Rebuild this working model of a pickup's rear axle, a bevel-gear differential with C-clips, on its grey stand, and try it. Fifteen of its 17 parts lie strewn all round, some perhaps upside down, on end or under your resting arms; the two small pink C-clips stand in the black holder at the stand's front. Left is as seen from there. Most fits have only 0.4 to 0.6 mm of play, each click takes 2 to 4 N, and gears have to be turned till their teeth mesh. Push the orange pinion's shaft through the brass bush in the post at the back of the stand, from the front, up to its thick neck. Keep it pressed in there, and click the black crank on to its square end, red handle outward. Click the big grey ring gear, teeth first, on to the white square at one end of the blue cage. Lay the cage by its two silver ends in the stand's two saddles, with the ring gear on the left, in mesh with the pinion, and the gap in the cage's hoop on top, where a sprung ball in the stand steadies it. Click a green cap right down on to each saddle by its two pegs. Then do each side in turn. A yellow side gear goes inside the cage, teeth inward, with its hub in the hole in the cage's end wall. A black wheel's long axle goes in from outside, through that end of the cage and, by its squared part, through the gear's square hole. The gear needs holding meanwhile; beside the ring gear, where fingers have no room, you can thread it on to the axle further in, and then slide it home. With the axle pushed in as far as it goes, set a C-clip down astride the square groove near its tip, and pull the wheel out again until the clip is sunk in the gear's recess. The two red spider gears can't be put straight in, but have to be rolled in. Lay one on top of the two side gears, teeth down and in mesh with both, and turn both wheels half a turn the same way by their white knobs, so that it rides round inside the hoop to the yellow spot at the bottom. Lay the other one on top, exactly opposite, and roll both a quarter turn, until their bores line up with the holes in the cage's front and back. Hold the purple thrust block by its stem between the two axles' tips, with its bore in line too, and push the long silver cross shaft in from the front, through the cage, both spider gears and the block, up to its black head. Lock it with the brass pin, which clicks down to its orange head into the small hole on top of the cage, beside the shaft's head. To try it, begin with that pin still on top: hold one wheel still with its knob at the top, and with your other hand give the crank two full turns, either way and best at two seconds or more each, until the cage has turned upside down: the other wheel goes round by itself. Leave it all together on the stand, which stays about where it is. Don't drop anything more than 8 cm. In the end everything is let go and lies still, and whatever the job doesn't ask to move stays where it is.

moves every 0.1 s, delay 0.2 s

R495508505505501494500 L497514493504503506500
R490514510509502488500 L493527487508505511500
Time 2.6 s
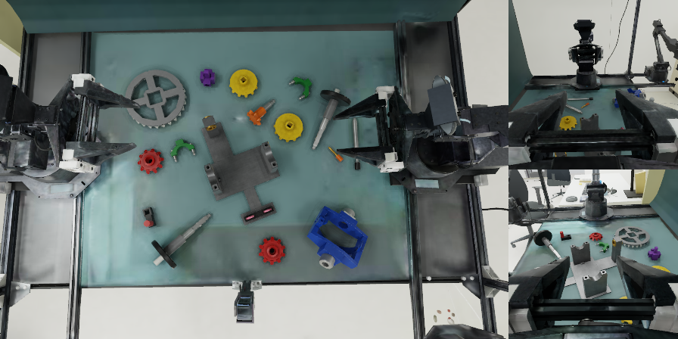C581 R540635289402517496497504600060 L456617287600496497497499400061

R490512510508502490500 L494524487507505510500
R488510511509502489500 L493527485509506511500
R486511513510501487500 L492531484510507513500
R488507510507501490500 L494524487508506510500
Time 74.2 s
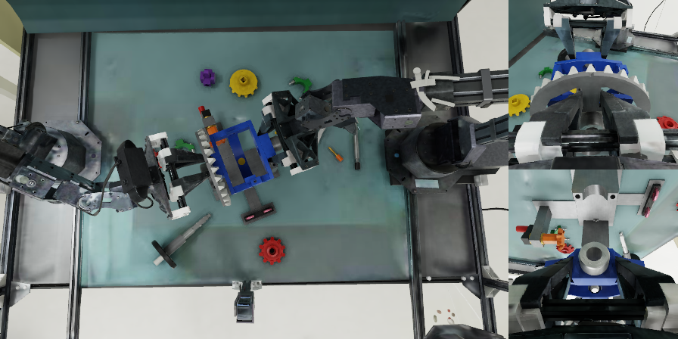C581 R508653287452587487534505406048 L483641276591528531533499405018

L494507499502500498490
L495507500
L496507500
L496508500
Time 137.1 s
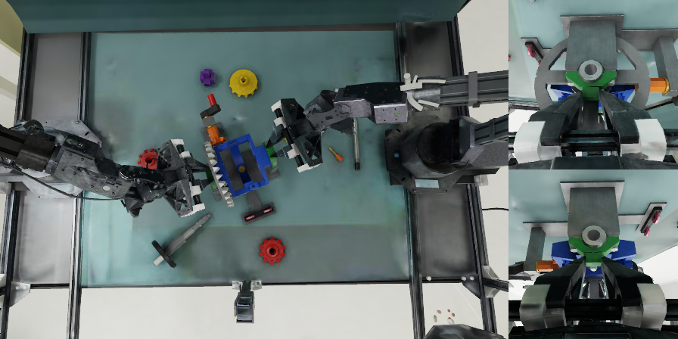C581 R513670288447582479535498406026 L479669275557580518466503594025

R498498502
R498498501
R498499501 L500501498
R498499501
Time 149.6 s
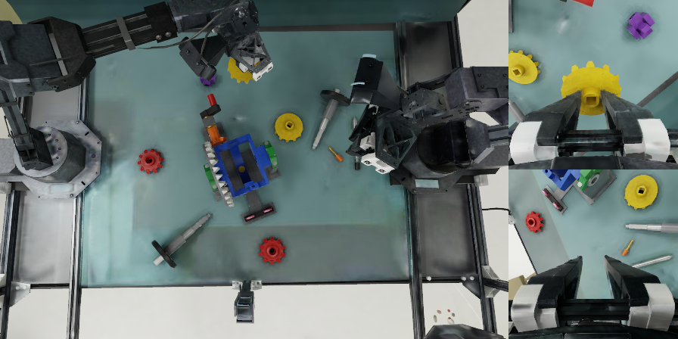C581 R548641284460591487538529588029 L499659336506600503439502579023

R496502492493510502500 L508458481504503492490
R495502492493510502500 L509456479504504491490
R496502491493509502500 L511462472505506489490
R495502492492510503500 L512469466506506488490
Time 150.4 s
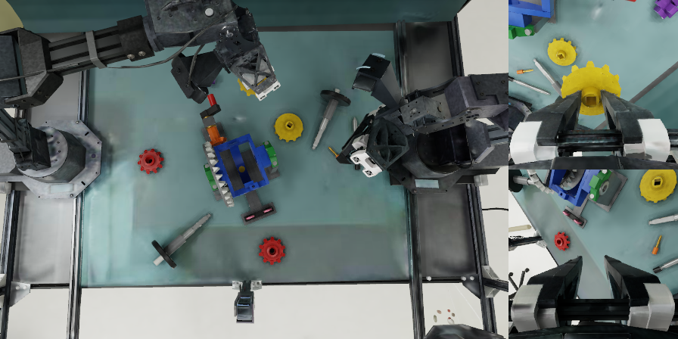C581 R543639279450585483556546569029 L505645319524597509449504586023

R498503495496506501500 L508489472505505490490
R497503496496506501500 L509489472504506491490
R497503495495508502500 L510489471505506489490
R495502493493510503500 L512489463506507487490
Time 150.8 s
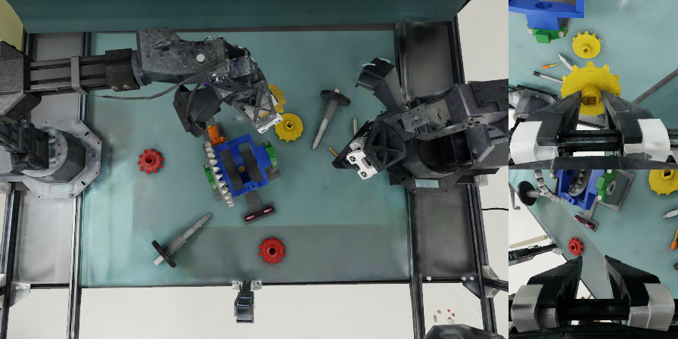C581 R541639277445582483562554557029 L510644306536592513456505590023

R498503495496506502500 L509489470504506490490
R497503495496506502500 L509489470504506490490
R496503495495508502500 L511489470505506489490
R495502493494510502500 L513489463506507487490
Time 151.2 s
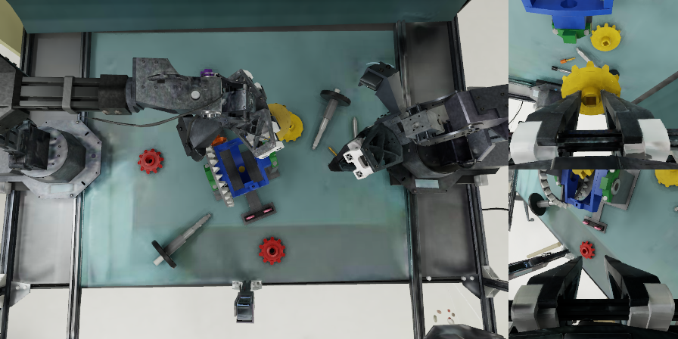C581 R539638275441579483565559547029 L513644296545588514463505593023

R498503495496506501500 L509489470504506490490
R497504495497506501500 L509490470504507490490
R496504495495508502500 L510492470505506488490
R495504494495508502500 L511494467505507488490
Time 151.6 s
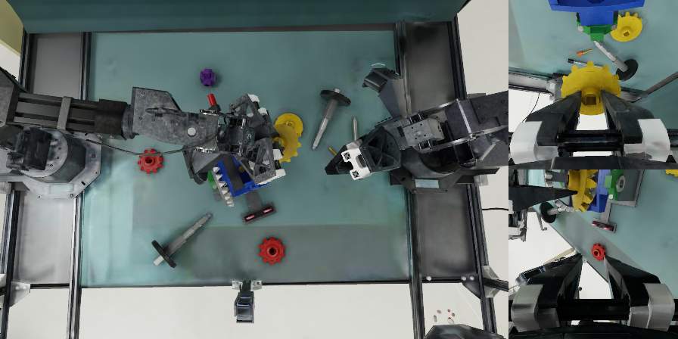C581 R537637273437576484568565535029 L516645286555582515470503595023

R497505496497505501500 L508493470504507490490
R497505497498505501500 L507496477504505492490
R498505498498505501500 L506500483503504493490
R498505496498504501500 L506503486503504494490
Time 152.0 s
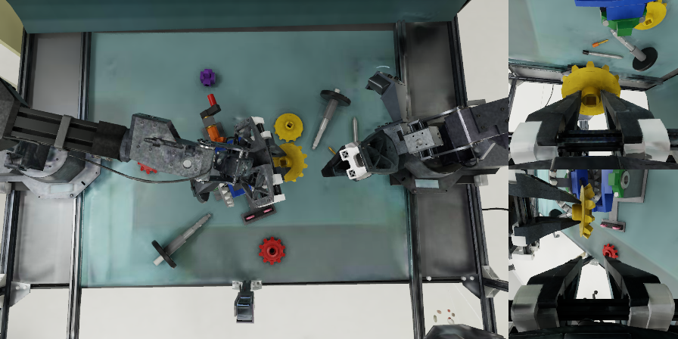C581 R535636272433572485569569523029 L519645276564575515476502597023

R499505497499503500500 L505505484502504495490
R499506498500502500500 L505504487502503496490
R500507499500502499500 L505503489502503496490
R500506499500502500500 L504503490502502497490
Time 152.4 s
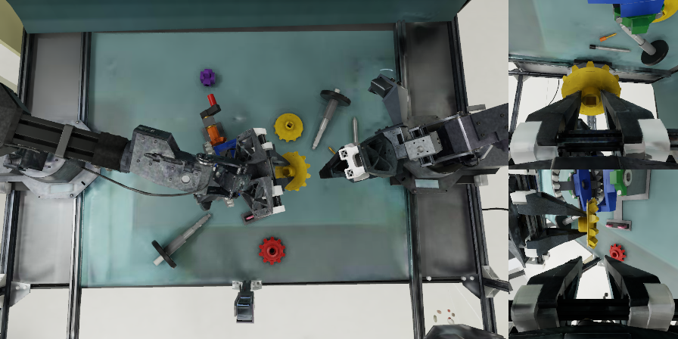C581 R534636270431571486569571517029 L521647272568572514479501598023

R500506499 L504502490502502497490
R500506499500501500500 L503501489502503497490
R500506499 L503501491501503497490
R500506500 L502500494
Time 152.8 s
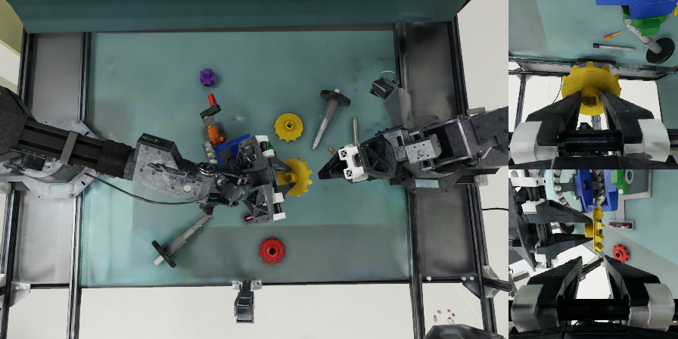C581 R534636270429570486568572513029 L522649269571569514480500598023

R501505500 L501498496
R501505500 L501498496
R501505500 L501497496
R501505501 L501498497
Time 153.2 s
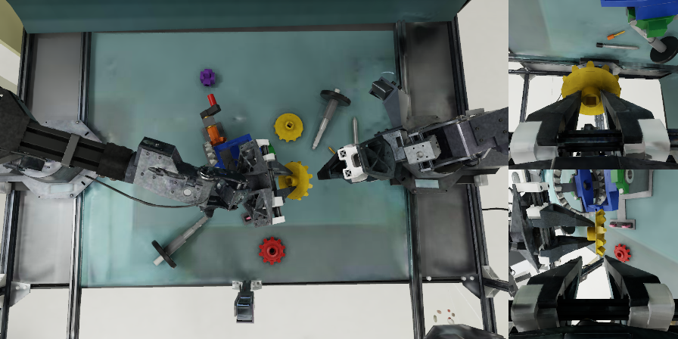C581 R534636270429570487568572512029 L522649269571569514481500598023

R501504500 L501498497
R501504500 L500498497
R501502500 L500499498
hold
hold
